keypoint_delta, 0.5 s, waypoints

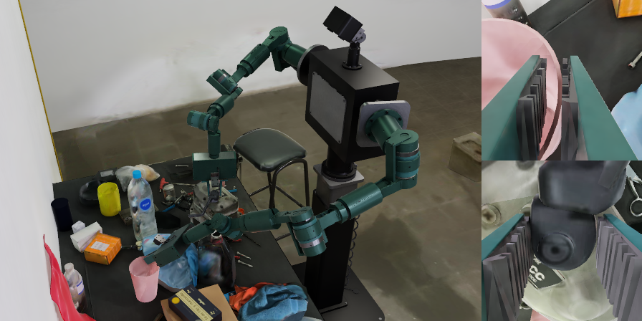R -95 1157 1490, -3 100 7, -99 -2 -11, 32. L -293 1204 1200, -77 63 12, 31 19 93, 9. Camera 1391, 0 56 83, 100 0 0

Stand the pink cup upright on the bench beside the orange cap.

R501504499467499498532500505 L501503500498498491504502508
